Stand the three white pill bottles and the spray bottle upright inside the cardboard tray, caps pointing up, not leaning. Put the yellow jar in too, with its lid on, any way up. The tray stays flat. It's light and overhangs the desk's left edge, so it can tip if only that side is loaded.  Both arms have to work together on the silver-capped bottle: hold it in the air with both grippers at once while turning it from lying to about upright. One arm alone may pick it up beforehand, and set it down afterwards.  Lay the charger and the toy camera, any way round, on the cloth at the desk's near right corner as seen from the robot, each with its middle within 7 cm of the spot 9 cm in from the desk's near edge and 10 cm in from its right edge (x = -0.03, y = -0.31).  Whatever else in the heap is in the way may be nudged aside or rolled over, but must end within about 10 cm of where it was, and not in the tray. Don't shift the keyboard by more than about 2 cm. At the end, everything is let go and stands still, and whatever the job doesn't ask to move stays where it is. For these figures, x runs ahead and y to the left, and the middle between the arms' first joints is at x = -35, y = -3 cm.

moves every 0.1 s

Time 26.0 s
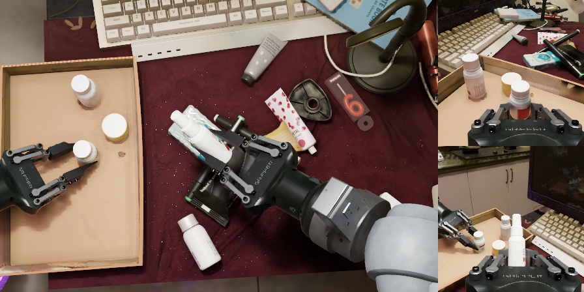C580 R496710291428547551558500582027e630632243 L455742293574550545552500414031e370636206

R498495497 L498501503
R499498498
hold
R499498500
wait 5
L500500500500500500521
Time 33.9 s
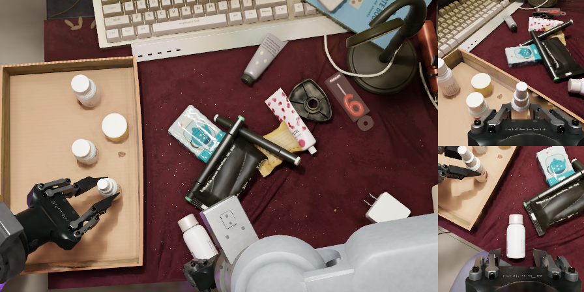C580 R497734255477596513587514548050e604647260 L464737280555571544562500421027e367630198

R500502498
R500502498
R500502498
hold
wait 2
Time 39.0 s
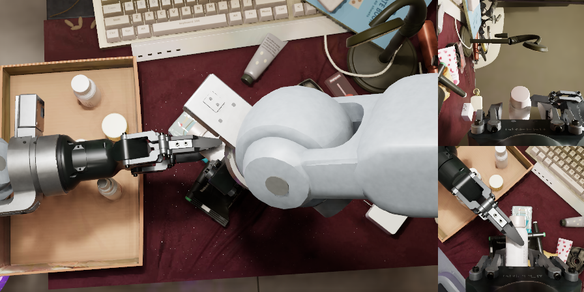C580 R503707285482597515563500578035e594587268 L503704288599500510500400500055e383650225

L500502500500500500460
L500503500500500500460
Re491487499 L500503500500500500460
Re491487499 L500502500499500500467e501496505
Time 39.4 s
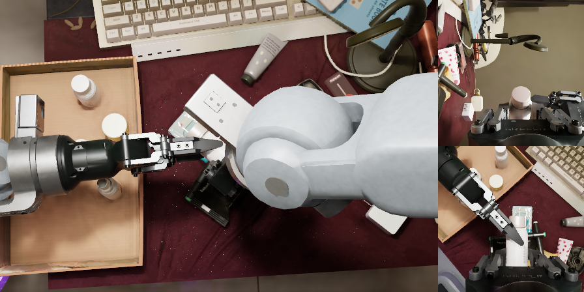C580 R503708285482597515563500577035e593585268 L503705288599500510500400500034e383650225

R500498501503499503490 L500500500502500504467e497489505
R499498502506500506490 L500499500506501507467
R499497500508500511490e520498490 L500497499509501511490
R499497499510500513490e527503487 L501497498511501514490
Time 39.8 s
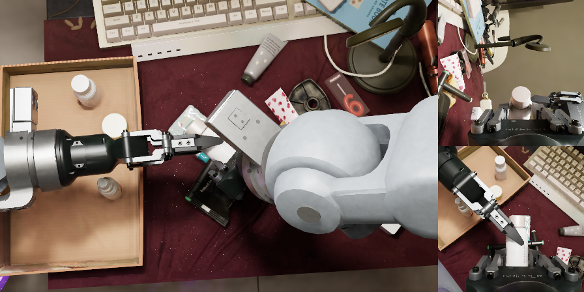C580 R503707286471593524563499578035e599585265 L502703290599511511512401490034e380643225

R500494499512500514490 L502493498512501515490
R499494499512500516490 L501494497513501516490
R499495498512500516490 L501494497513501516490e489476495
R499495498511500516490 L501494497513501516490e491477495
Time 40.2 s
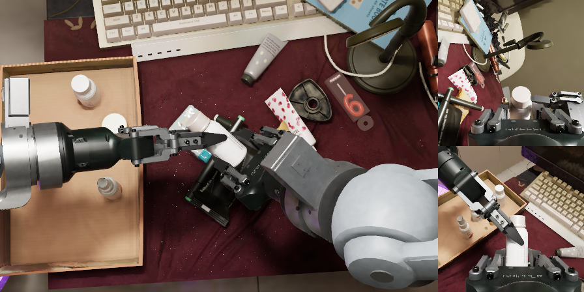C580 R502704288452578541563498578035e612592259 L503700291594530515534410472034e376635222

R500496498511500516490 L501495496512501516490
R500497497511500516490e528533483 L501495496513501516490
R499497498512501516490e524535485 L501495497513501516490
R499496499512501516490 L501495497513501516490
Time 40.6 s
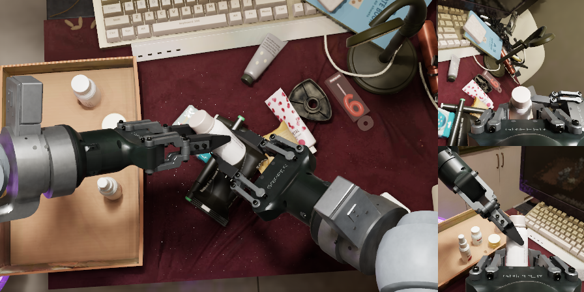C580 R502702288438559552563498578035e622603254 L503698291586546521551424459034e373629220

R499496500511500516490 L501494498513500516490
R499495501512500516490 L501494499513500516490
R499495501512500516490 L501494499513501516490
R499496501512500516490e507540490 L501494499513501516490
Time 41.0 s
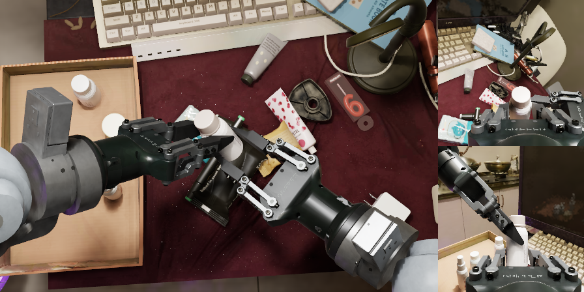C580 R501699289426529561563499578035e625617251 L503694291572561533567450446034e373625221

R499496501512500516490e506545487 L501495499513501516490
R499496502512501516490 L501495499513500516490
R499496502513501516490 L501494500513500516490
R498496502513500516490e498547485 L500495500513501516490
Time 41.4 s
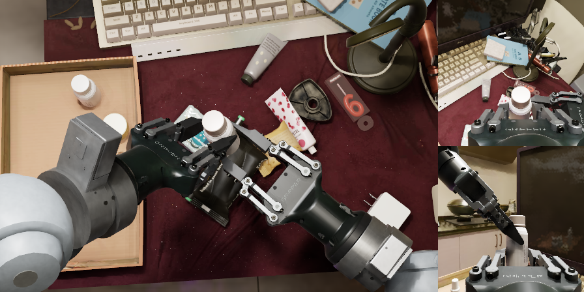C580 R501696290423499564564499577035e626634246 L504692291557569545576478439034e376624227

R498497502511499514490e506552467 L500496499512501514490
R500498502509500512490 L501496499510501512490
R501498501507501508490 L502497499507501509490
R503499501505501506490 L503498498505501506490
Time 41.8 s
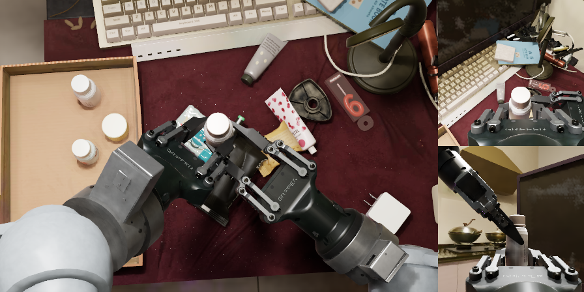C580 R500694291424480562563499578034e628653230 L503691291546571554578498437034e380624234

R501500501502500503490e501522472 L502499499502500502490e505492508
R502501501 L502500499e502492505
hold
hold
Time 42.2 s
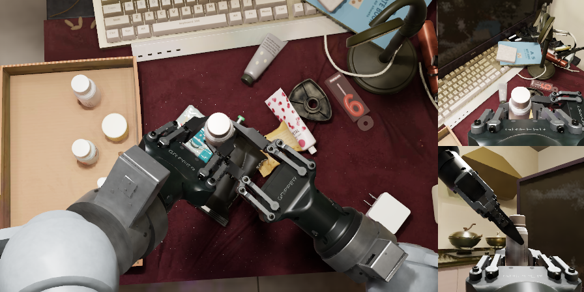C580 R500694291424478561563499578034e629658224 L503690291545571555578500437034e380623235

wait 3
R501501500500501500525
R500500500500501500525
R500500500500500500522
R500500500500500500507
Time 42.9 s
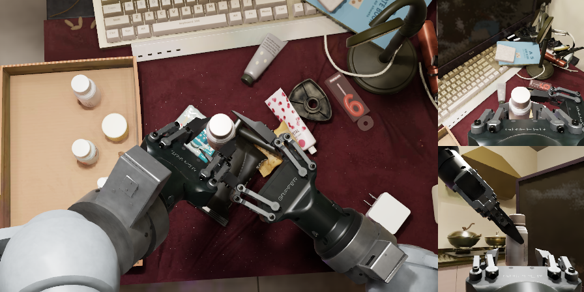C580 R500694291425478562564499577057e629658223 L504690291545571554578499437034e381623236

hold
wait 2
R510500492
R520500483
R536500476494504495500
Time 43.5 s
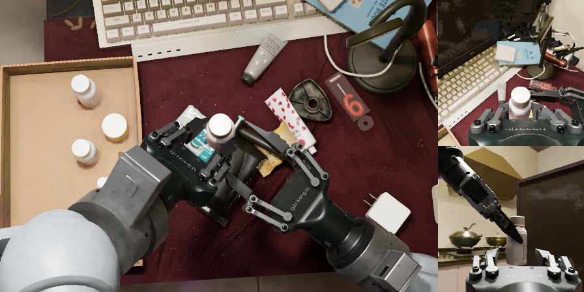C580 R506694287425480563564499577057e633656216 L504690291545571554578499437034e380622235

R547497474489508490500
R546491476486509487500e535441460 L491507494500501500490e493492491
R540491479484509486500e528439463 L482514488500502501490e485492479
R528489485488507490500 L469525480500504501490
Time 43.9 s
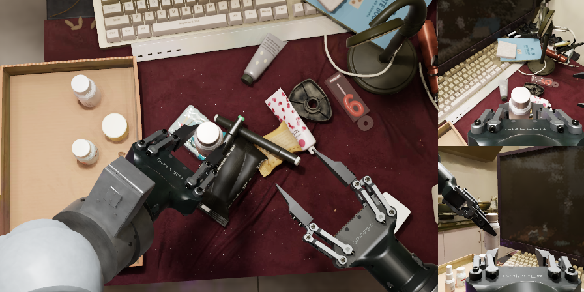C580 R524694279433507574574500568057e645636201 L499694289546570554576500435034e377620229

R518490489492505493500 L464530474500505500490
R508495494496502497500 L457536470498504501490
R501497497 L457535469498504500490
L455536470498504500490
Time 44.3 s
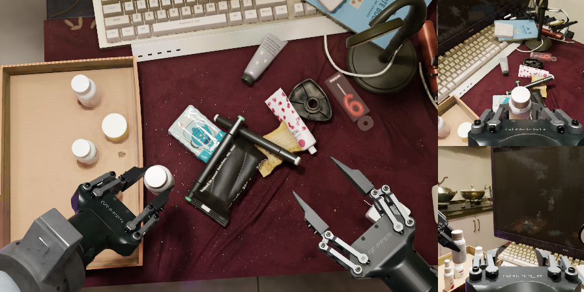C580 R528692277435514575576500565057e647628199 L485705279550570552571501430034e368619209

L454538470498504501490
L455539472499504501490
L455541472499503500490
L467551481
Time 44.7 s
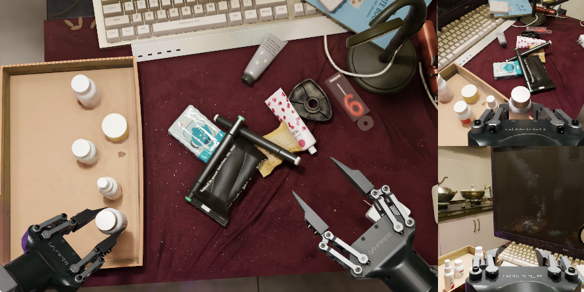C580 R528692277435514575576500565057e647628199 L467722267554569548566501425034e364615190

L479560489498500501490
L490544494
L492525498e502511508
L497511500e501508501
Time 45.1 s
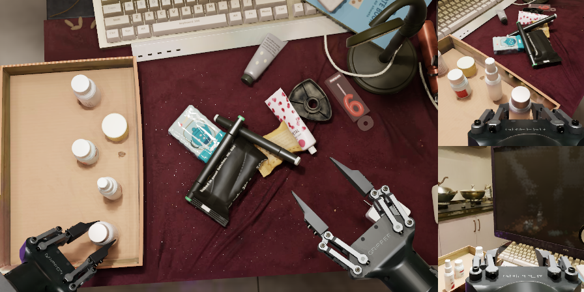C580 R527692277435514575576500565057e647628199 L463736264553571547566500425034e365619196

L500506501
L500503501
hold
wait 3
L500500500500501500518
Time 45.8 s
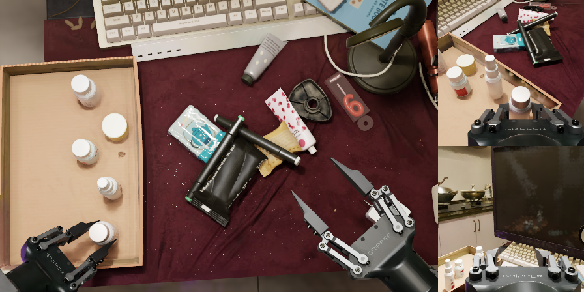C580 R527692277435514575576500565057e647629199 L463737264553571547566500425034e365620196

L500500500500501500518
L500500500500500500515
hold
hold
